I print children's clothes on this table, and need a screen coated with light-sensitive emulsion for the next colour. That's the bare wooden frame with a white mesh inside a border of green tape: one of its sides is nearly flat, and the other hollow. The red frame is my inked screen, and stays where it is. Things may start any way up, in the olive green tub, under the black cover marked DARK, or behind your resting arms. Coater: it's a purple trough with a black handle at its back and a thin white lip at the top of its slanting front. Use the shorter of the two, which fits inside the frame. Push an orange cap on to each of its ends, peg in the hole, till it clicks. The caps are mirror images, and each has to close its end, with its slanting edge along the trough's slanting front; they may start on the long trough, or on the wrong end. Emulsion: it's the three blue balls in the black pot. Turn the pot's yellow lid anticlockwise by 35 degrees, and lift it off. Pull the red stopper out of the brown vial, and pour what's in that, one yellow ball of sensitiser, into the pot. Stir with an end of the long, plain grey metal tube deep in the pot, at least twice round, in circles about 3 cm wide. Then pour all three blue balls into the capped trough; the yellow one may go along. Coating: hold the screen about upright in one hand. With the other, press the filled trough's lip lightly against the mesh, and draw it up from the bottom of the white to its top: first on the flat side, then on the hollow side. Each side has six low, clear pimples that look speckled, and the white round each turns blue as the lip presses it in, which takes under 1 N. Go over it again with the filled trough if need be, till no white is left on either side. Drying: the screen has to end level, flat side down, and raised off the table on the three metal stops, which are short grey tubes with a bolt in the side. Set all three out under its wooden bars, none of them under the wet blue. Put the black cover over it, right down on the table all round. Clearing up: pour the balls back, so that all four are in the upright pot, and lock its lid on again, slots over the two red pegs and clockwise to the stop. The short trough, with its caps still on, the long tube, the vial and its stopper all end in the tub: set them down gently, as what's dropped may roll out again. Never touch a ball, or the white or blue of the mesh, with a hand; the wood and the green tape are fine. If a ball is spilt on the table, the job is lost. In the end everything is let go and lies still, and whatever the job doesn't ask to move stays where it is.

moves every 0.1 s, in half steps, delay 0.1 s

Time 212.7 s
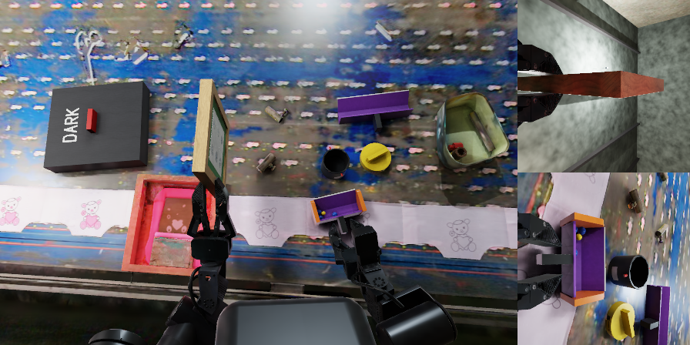C572 R533751288485571569598500522041e573686168 L459686304504450587400500505024e418692183

R496498500
R496500500
hold
hold
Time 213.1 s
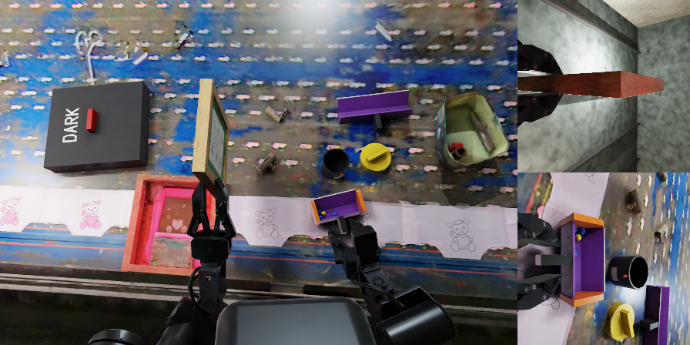C572 R533751289485571569598500522041e573686168 L459686304504450587400500505024e418692183

hold
hold
R498498501500500500460
R498500501500500500460
R500500500500500500469
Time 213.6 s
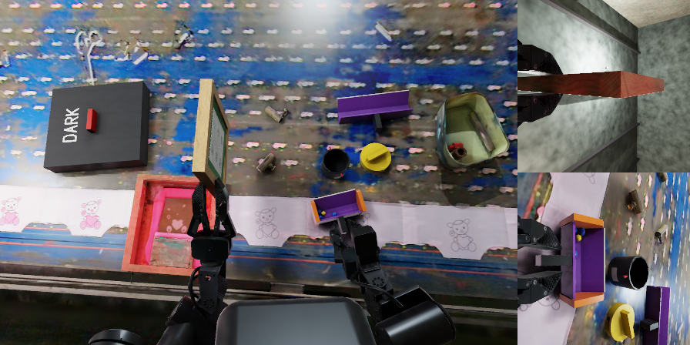C572 R533751289485571569598500522023e573686168 L459686304504450587400500505024e418692183

R500500500500500500487
R500500500500500500486
R500500500500500500486
hold
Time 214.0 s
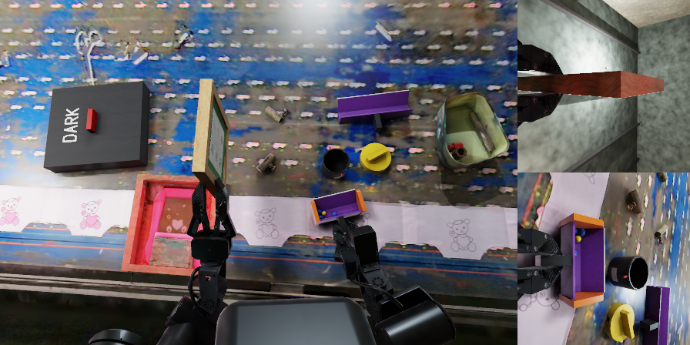C572 R533751289485571569598500522014e573686168 L459686304504450587400500505024e418692183

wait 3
R500492500
R500484500
R501466502500498500490
R503450505501496502490 Le484498509
R504440519503486501490 L510500501e488502511
